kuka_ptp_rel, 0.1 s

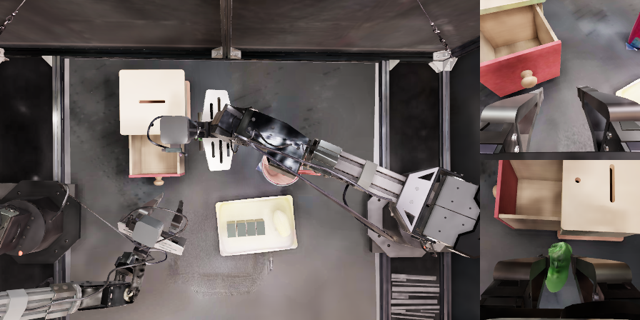R joints -24 26 -15 8 57 -30, 209 51 148, 4 41 -91, 100 5 6, 22. L joints -23 9 44 -114 -63 40, 53 135 76, 72 -32 -62, -38 -92 3, 41. Camera 148 0 826, 0 -4 -100, 0 -100 4

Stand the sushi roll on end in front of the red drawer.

R: PTP_REL {A1 1.20, A2 1.76, A3 -2.29, A4 1.54, A5 -2.60, A6 1.00}
R: GRIP(0.0)
L: PTP_REL {A1 -0.11, A2 -0.09, A3 1.74, A4 7.09, A5 2.92, A6 -1.79}
L: GRIP(47.0)
